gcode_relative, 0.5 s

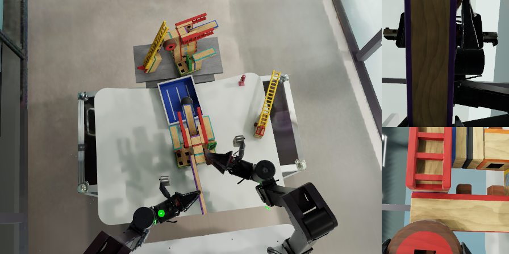R 337 -64 192, 47 88 -3, -4 -1 -100, 51. L 221 -9 195, 34 -94 -1, 4 0 100, 31. Camera 150 25 1200, 29 -4 -96, -13 -99 0

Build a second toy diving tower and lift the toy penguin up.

T1 G91 G1 X0.1 Y0.6 Z-0.3 A0.1 B0.4 C0.0 S73.4
T2 G91 G1 X0.1 Y1.0 Z1.0 A0.0 B0.0 C0.0 S15.3
